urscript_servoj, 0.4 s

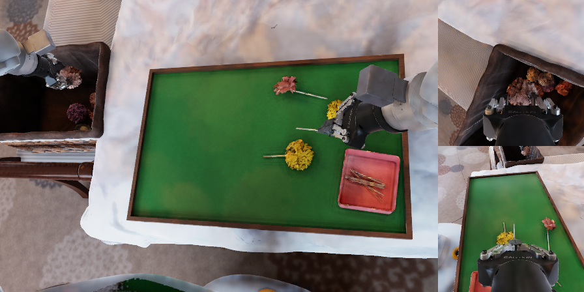R joints -117 -46 54 104 70 4 -34, 418 -112 198, 1 62 -79, 100 -1 0, 1. L joints 129 44 -32 -66 -75 9 22, 520 614 78, 25 19 -95, -75 -59 -31, 47. Camera 177 -186 914, 23 34 -91, 23 -93 -28
servoj([-2.0400, -0.8010, 0.9461, 1.8101, 1.2298, 0.0777, -0.5951]) # right
rq_move(252) # right
servoj([2.2504, 0.7634, -0.5603, -1.1474, -1.3114, 0.1595, 0.3868]) # left
rq_move(136) # left

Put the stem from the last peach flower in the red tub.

servoj([-2.0251, -0.7434, 0.8766, 1.8323, 1.1669, 0.0848, -0.5809]) # right
rq_move(255) # right
servoj([2.4346, 0.7781, -0.6289, -1.0382, -1.3528, 0.1210, 0.3467]) # left
rq_move(226) # left
